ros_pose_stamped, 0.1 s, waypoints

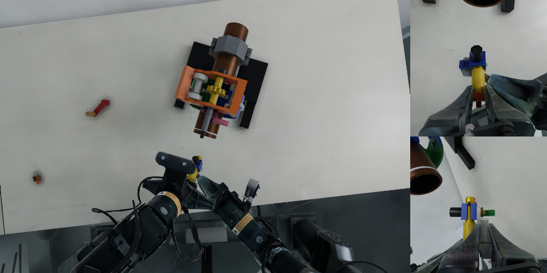R 186 -1 135, 63 62 -47, -60 1 -80, 12. L 196 36 171, 13 -22 -97, -30 -94 18, 19. Camera 296 -17 696, 2 1 -100, -5 -100 -1
right_pose: {position: {x: 0.1864, y: -0.0015, z: 0.1345}, orientation: {x: -0.696, y: 0.498, z: -0.088, w: 0.510}}
right_gripper: {position: 0.0118}
left_pose: {position: {x: 0.1958, y: 0.0359, z: 0.1713}, orientation: {x: 0.981, y: -0.142, z: 0.081, w: 0.102}}
left_gripper: {position: 0.0194}

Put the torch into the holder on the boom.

right_pose: {position: {x: 0.1864, y: -0.0018, z: 0.1342}, orientation: {x: -0.695, y: 0.502, z: -0.085, w: 0.507}}
right_gripper: {position: 0.0000}
left_pose: {position: {x: 0.2011, y: 0.0298, z: 0.1637}, orientation: {x: 0.980, y: -0.146, z: 0.089, w: 0.105}}
left_gripper: {position: 0.0008}
